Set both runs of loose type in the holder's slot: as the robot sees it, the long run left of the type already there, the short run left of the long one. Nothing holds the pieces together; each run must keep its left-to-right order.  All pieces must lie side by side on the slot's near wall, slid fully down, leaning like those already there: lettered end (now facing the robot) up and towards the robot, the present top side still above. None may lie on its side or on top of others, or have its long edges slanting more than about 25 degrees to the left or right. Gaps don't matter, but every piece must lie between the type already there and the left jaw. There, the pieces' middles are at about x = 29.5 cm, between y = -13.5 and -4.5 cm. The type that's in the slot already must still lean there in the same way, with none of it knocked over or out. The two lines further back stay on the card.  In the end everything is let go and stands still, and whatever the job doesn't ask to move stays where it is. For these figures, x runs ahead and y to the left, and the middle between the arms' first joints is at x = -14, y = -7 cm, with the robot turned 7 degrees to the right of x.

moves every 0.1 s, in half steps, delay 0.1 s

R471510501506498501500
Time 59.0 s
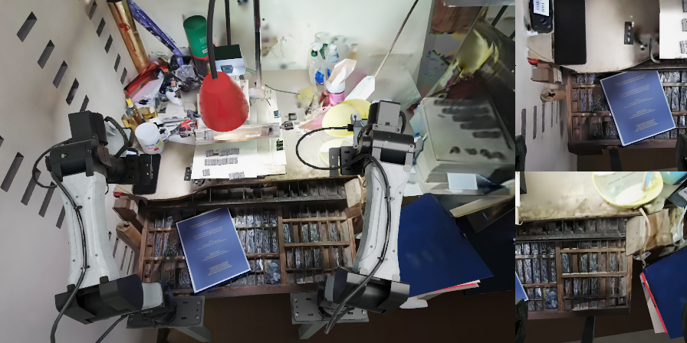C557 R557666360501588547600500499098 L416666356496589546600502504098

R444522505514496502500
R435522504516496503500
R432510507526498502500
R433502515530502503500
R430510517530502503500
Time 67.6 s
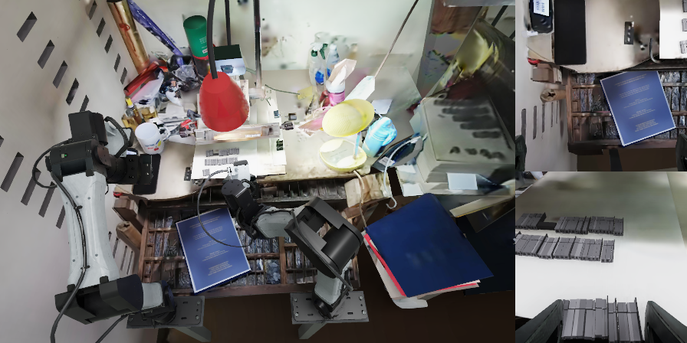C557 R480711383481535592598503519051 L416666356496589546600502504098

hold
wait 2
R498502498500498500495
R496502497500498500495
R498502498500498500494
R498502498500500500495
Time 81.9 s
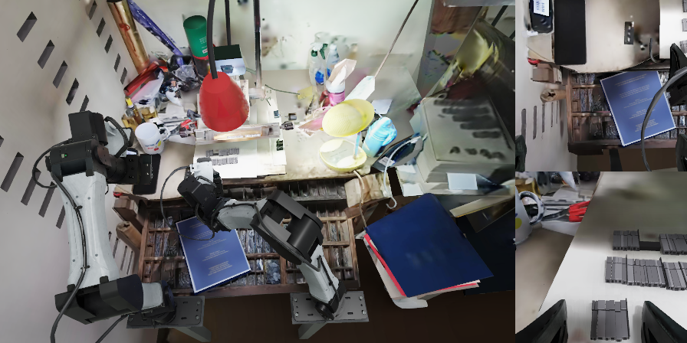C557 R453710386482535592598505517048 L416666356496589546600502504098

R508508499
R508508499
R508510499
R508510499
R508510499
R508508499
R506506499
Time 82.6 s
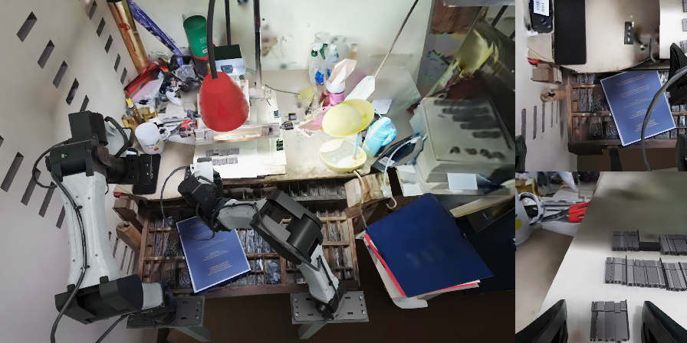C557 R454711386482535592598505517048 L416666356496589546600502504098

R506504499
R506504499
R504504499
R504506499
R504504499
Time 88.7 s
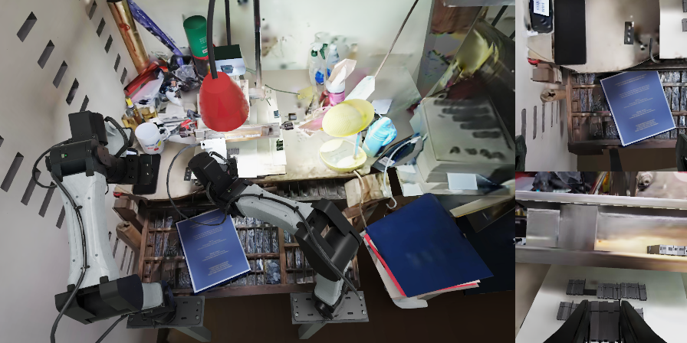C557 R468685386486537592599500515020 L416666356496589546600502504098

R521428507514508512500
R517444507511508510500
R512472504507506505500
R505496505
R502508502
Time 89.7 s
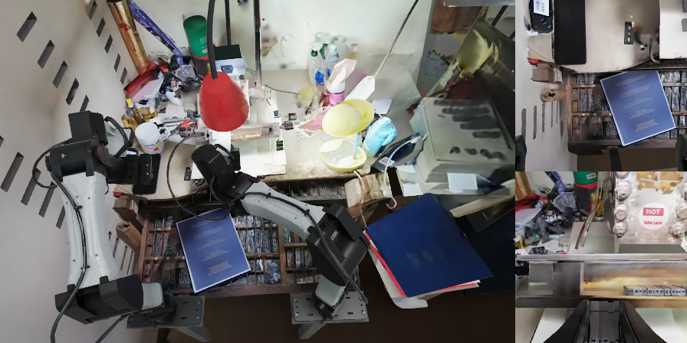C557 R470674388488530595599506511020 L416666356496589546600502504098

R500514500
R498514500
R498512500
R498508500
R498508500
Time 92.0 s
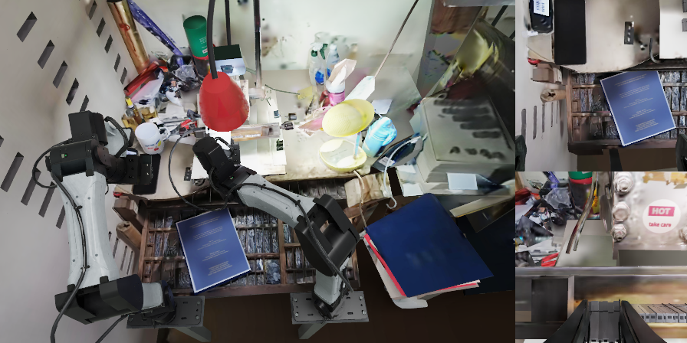C557 R470678395490531594599504509020 L416666356496589546600502504098

R492500509
R493500505
R493500505
R493502505
R493502505
R493502503
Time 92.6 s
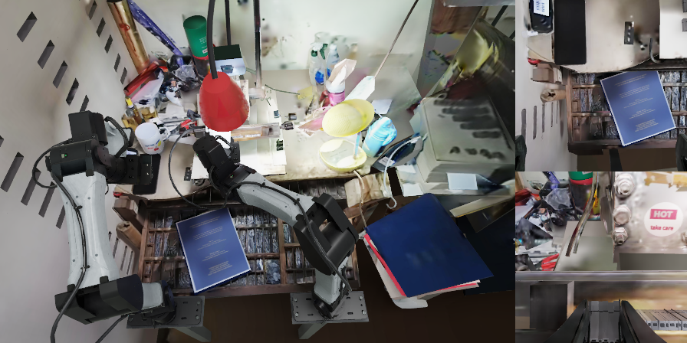C557 R470678396489531594599504510020 L416666356496589546600502504098

hold
hold
hold
hold
R500500498500500500514
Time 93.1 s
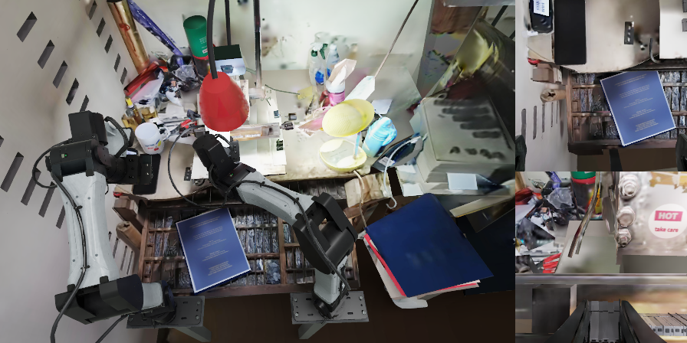C557 R469678397489532594599504511020 L416666356496589546600502504098

hold
R502502498500502500496
R498500498500500500494
R498500498500500500495
hold
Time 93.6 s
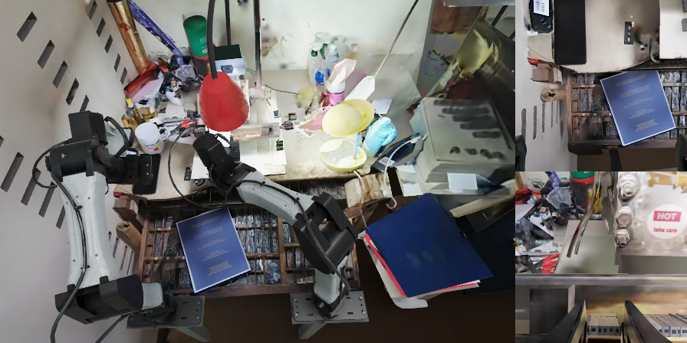C557 R470678397489532594599504511025 L416666356496589546600502504098

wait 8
R502492500504500501500
R502482500508500501500
R502480500508500501500
R502478500508500501500
R504480478506500501500
R505480456506500503500
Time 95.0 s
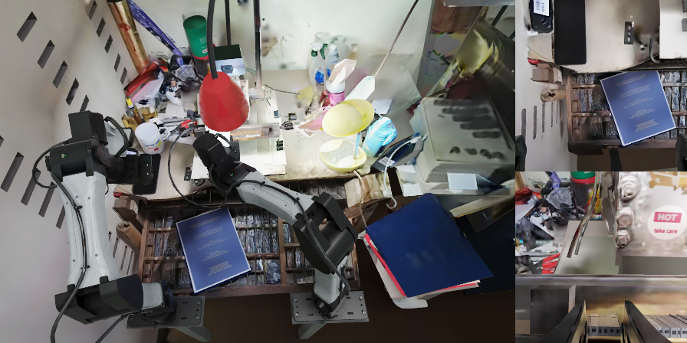C557 R470678397489532594599504511024 L416666356496589546600502504098

R508480437506500503515
R510482427506500503515
R515480435506502503508
R518476450507506505500
R519472469507506505500
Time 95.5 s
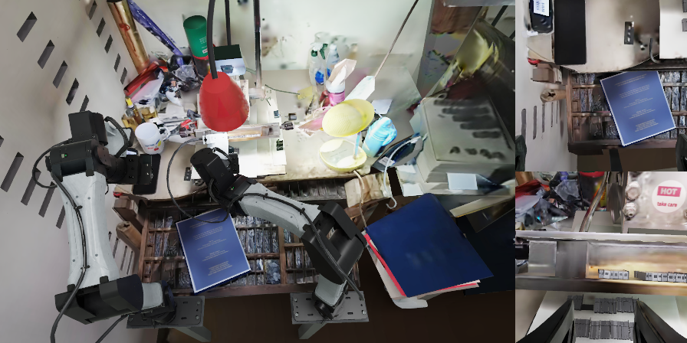C557 R469679386487532594599502513038 L416666356496589546600502504098

R518474475507506505522
R516476474505506505522
R515478472505504505511
R513476470505504505500
R515476472505504505500
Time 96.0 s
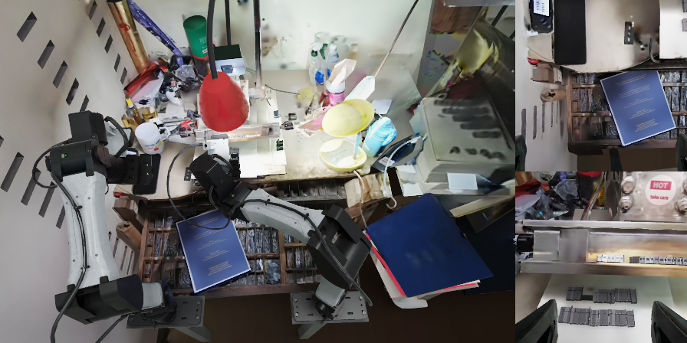C557 R470679382487532594599502512060 L416666356496589546600502504098

R517476472505504505500
R516476474505504505500
R515478480505504505500
R514476486507504505500
R514478490505504505500
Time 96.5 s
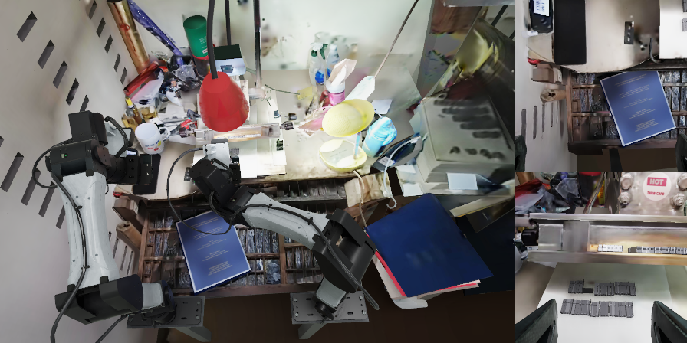C557 R470679379487532594599502512060 L416666356496589546600502504098

R511478492505504505500
R511474492507504505500
R511474492507504505500
R509478493505502505500
R505482497505502505500
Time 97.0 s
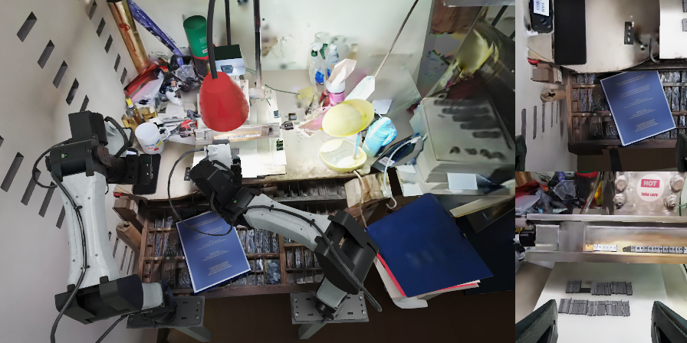C557 R471677378488531594599503511060 L416666356496589546600502504098

R500492500
hold
hold
hold
hold
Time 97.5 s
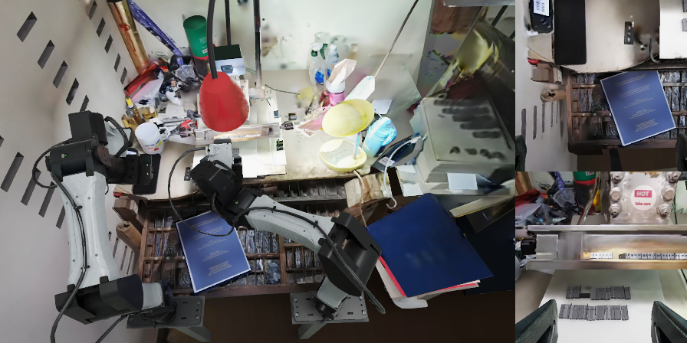C557 R472675378489529595599504510060 L416666356496589546600502504098

hold
R498504500
R500504500
R500504500
hold
hold
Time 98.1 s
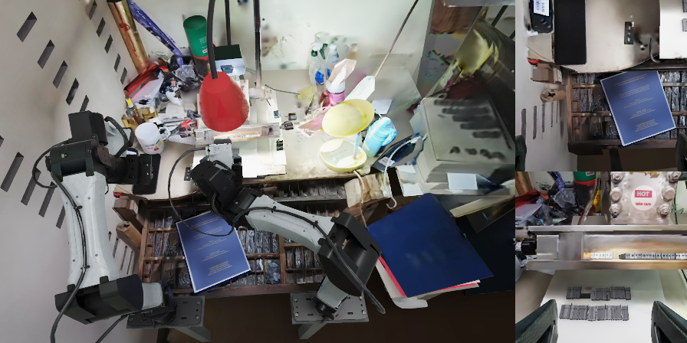C557 R472676378489529595599505510060 L416666356496589546600502504098

hold
hold
hold
hold
hold
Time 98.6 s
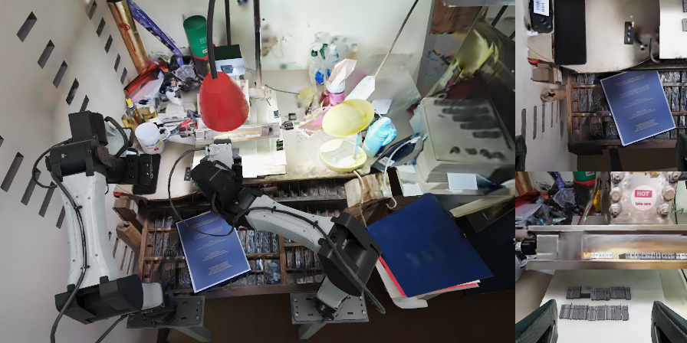C557 R472676378489529595599505510060 L416666356496589546600502504098

hold
hold
hold
hold
hold
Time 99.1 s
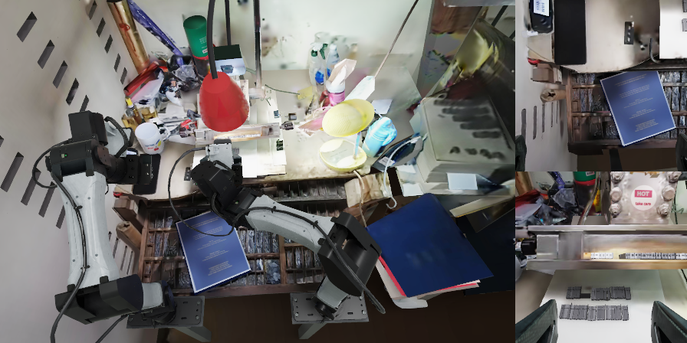C557 R472676378489529595599505510060 L416666356496589546600502504098

done
